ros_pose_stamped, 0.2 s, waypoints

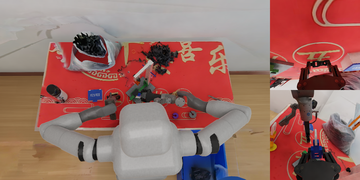R 318 -2 138, 25 95 -18, 83 -11 54, 32. L 357 179 19, 49 1 -87, -1 100 0, 51. Camera 0 44 1200, 32 -1 -95, -5 -100 0
right_pose: {position: {x: 0.3178, y: -0.0016, z: 0.1379}, orientation: {x: -0.445, y: -0.626, z: -0.598, w: 0.229}}
right_gripper: {position: 0.0319}
left_pose: {position: {x: 0.3571, y: 0.1790, z: 0.0190}, orientation: {x: -0.005, y: 0.967, z: 0.002, w: 0.254}}
left_gripper: {position: 0.0508}

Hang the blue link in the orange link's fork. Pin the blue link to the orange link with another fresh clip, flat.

right_pose: {position: {x: 0.3293, y: 0.0050, z: 0.1478}, orientation: {x: -0.536, y: -0.520, z: -0.622, w: 0.237}}
right_gripper: {position: 0.0000}
left_pose: {position: {x: 0.3578, y: 0.1770, z: 0.0161}, orientation: {x: -0.007, y: 0.967, z: 0.001, w: 0.254}}
left_gripper: {position: 0.0093}
